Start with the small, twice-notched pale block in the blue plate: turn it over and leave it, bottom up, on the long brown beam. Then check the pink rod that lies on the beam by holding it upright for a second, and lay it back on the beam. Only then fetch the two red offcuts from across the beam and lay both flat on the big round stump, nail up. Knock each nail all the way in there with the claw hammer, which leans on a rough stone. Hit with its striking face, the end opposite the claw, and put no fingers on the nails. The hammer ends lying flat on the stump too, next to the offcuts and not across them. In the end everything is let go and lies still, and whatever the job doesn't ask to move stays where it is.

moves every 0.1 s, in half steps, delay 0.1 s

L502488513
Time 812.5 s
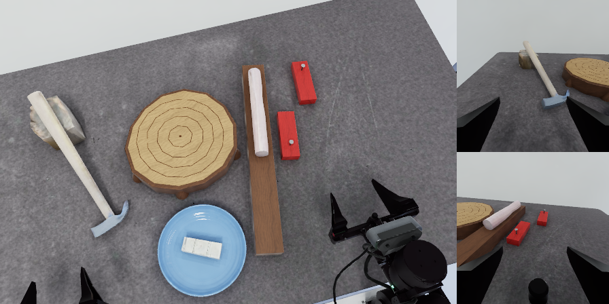C567 R563666299473521594595493529090 L422663255472517594596497529090

L503476526499502502500
L513470527495514511500
L521476521488526519500
L542494519477540526500
L557506518470548530500
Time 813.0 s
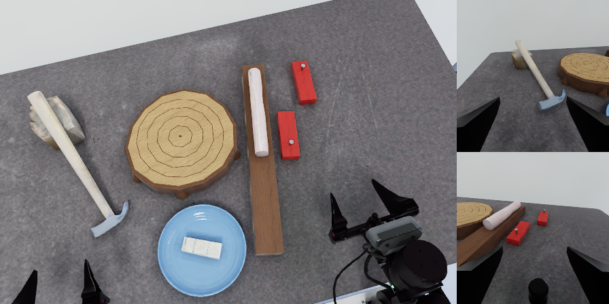C567 R563666299473521594595493529090 L425660259480524595598505519090

L562510517469550534494
L562510515469550534494
L560512514469550534493
L560512514469550534500
L560514514469550534495
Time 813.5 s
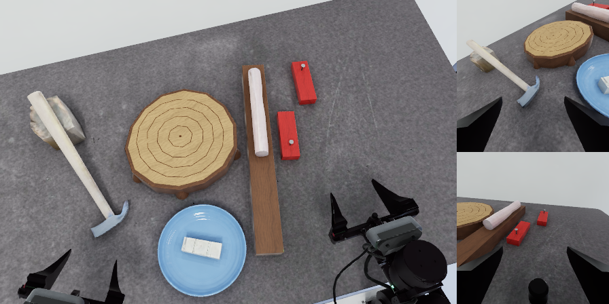C567 R563666299473521594595493529090 L438662263507547588593529477083

L559514512469550534500
L557514511467550534500
L555516511467548534500
L555518511467548534495
L554518508467548534495
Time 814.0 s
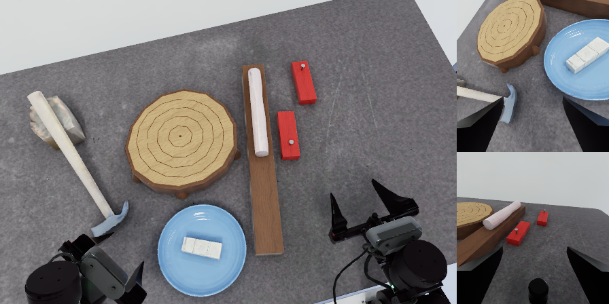C567 R563666299473521594595493529090 L452665267523572565566537435079

L554516508467550534494
L552516508467550534500
L551518505467548534495
L551518503465548533500
L550518501465548531500
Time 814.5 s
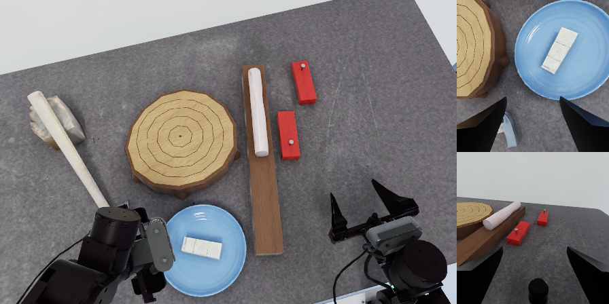C567 R563666299473521594595493529090 L465667272521592535527529408071

L548518500465548531500
L540516500468542528495
L532514497471536525500
L521510494477528520500
L513510491481520515500
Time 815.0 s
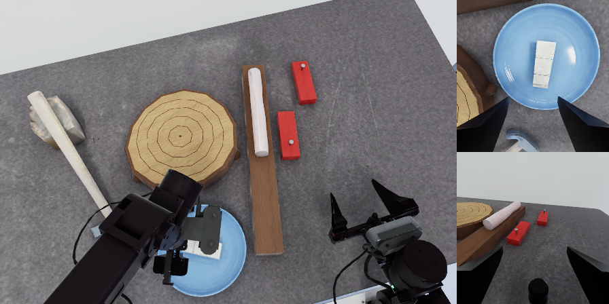C567 R563666299473521594595493529090 L476669275507599509491510401066

L505506491487510509500
L499506491493504504500
L496504493
L498504493
L498504493
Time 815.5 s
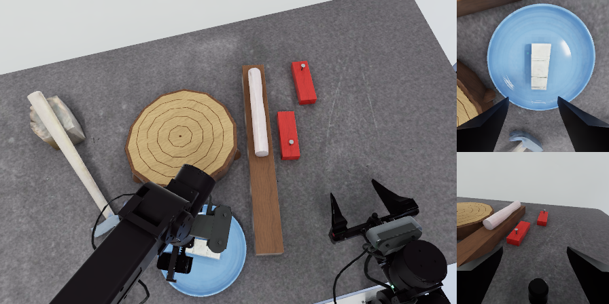C567 R563666299473521594595493529090 L478670274503600504485505401065

L498504493
L499504496
L499504496
L501504498
hold
hold
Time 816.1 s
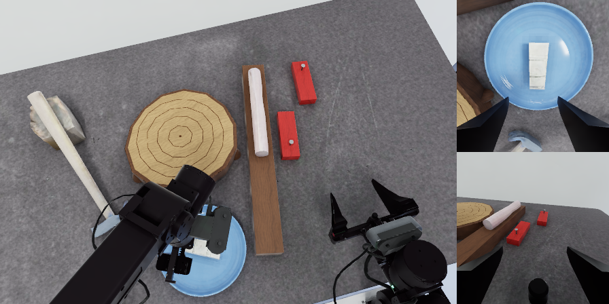C567 R563666299473521594595493529090 L477670274502600503484503401065

hold
hold
L504526495500502500494
L509552490500502500494
L513574491501502498491
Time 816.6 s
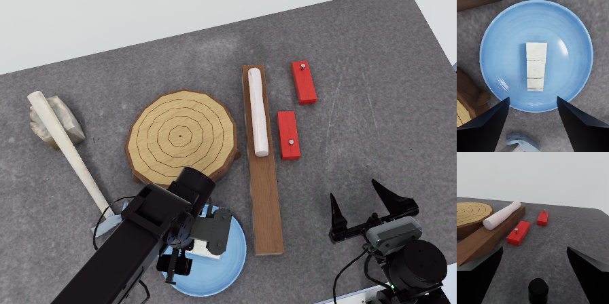C567 R563666299473521594595493529090 L477674273502600501484501401062

L516582496503500497494
L512566502
L509546505
L506520506502498499460
L503508503502498499460
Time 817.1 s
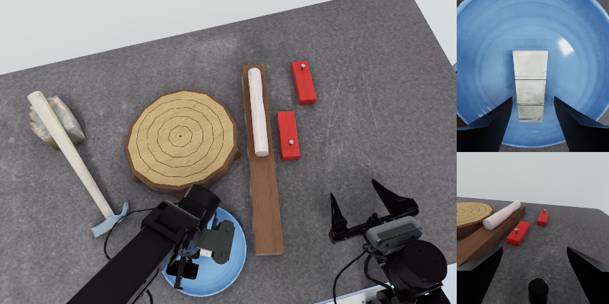C567 R563666299473521594595493529090 L479688271503600501482501402049

L503500503502498499474
L503500503502498499487
L503500503502498501487
L503500503502498501487
L503474503502496488490
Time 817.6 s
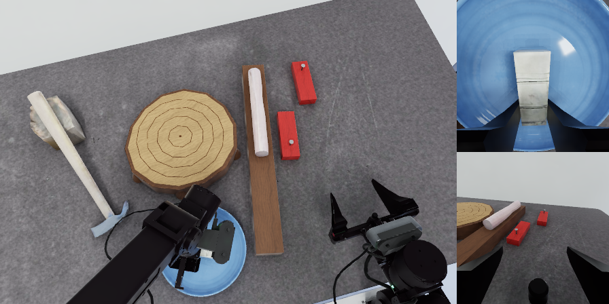C567 R563666299473521594595493529090 L479689271503600501483502401029

L503448503503494476490
R493486510 L508436502502494467490
R485472521 L508440502502496467490
R470462516505484504500 L512454502500494460490
R461464505506470508500 L514460502501492454490
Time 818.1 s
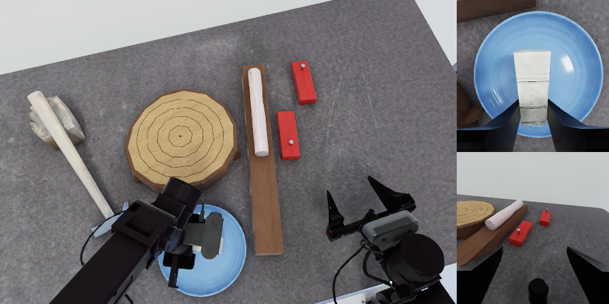C567 R560664301471523593595493532090 L480679272522597504490507401029

R435472488503450509493 L519460508503490442490
R417474479503438509493 L524456511505490435490
R410472472505434510491 L526450516507490431490
R410470472507434512495 L529448515507490431490
R412466473507436512493 L529446515507488429490
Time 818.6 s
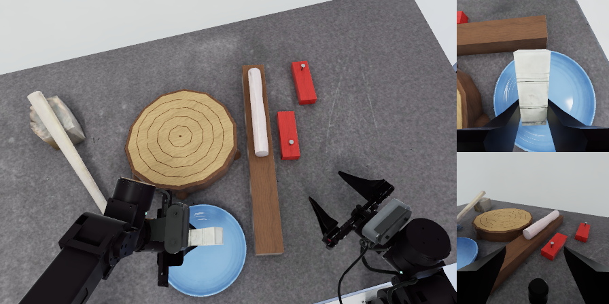C567 R545659297435519573575500567081 L483671274562578510504510401029

R413464471509434511495 L528446517507486429490
R413464469509434511493 L526446518508488433490
R416468468509434511500 L524448518506490439490
R418470468509436513494 L518452516506490447490
R418472468507436512500 L514454515506492454490
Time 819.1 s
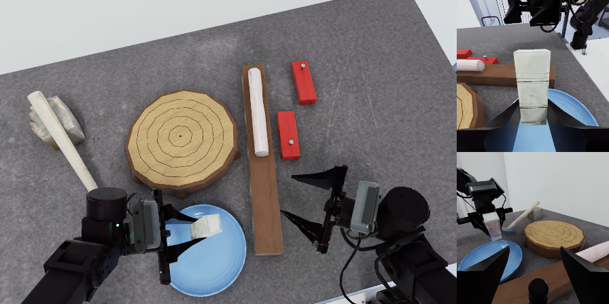C567 R525653291406511531531503595071 L487663276590538521520507402029

R420474469505438512493 L512458514507492458490
R424476468503438511495 L511462512507492463490
R435482472501446509495 L509466511506492466490
R447484475502454507500 L507464511506494468490
R464490483501468504500 L505468510504494472490
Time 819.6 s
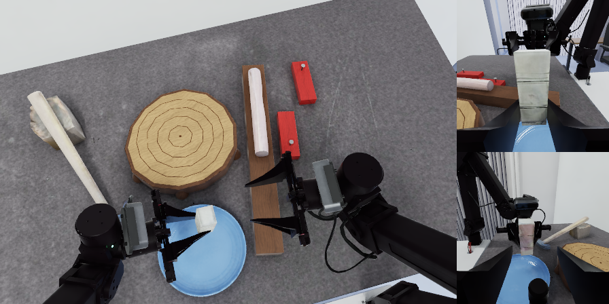C567 R507647284401502484484500599062 L490658279595510528528502404029

R475496486497478503500 L506472508505494476490
R488502492496488501500 L503480505504496487490
R495504496 L501486504504496495490
R500504500 L499494504
R500506500 L498496506
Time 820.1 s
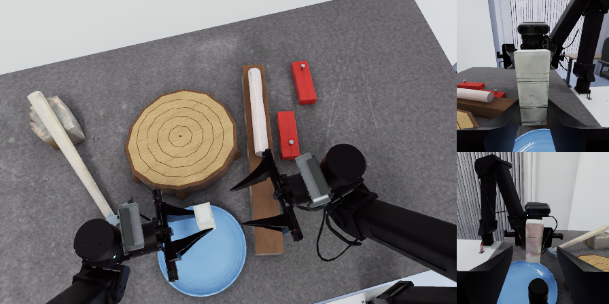C567 R503646282404500471471499596062 L491654279596498529529499404029

R500506500 L498496506
R500504500 L498496506
L499496504
L499496502
hold
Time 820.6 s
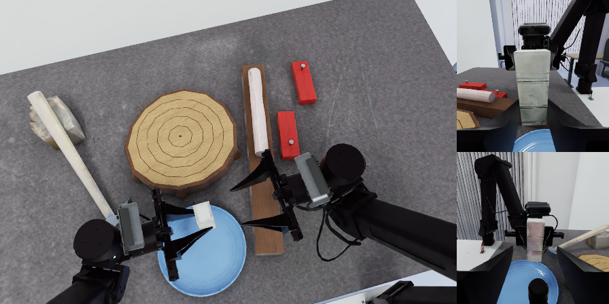C567 R503646282404500471471500596062 L491654279595498530530500405029

hold
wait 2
R479498494500500500495
R457496489500500500495
R437494487502502501494
R431494487
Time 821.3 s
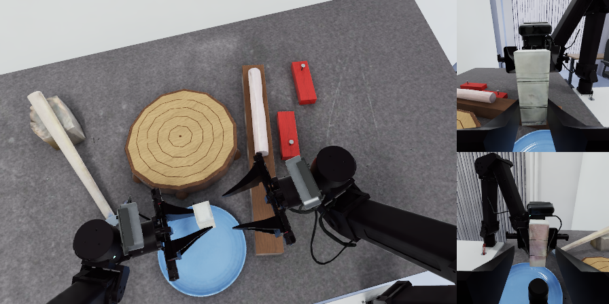C567 R498646280405500469469501595057 L491654279595497530530500405029

R444494491
R459496496
R479498502502504501461
R491500503502504501461
R498498506502502501474
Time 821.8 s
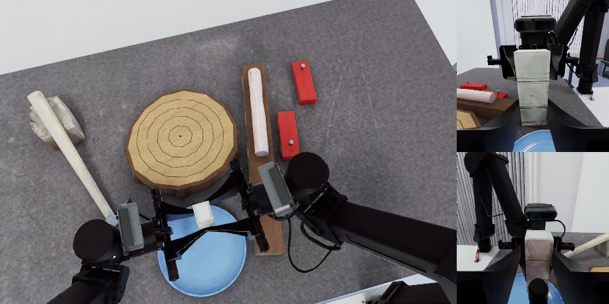C567 R488645278404500470470501596036 L491654279595497530530500405029

R500498500502500501485
R500500500502500501485
R500500500502500501485
L499500502500500500522
L499500502498500499522
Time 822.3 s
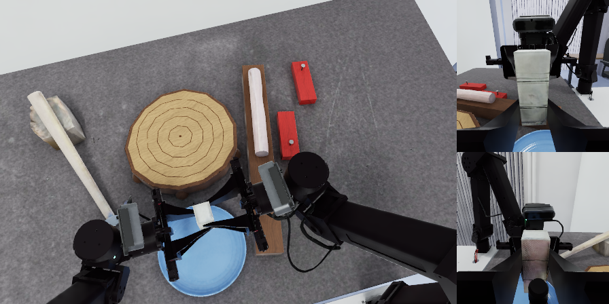C567 R488645278404500471471501596031 L491654279595497530530500405032

L500500500498500499516
hold
hold
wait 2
R513500506494508492490 L477502493495490503506
R524500510490516484490 L452502487489480507506
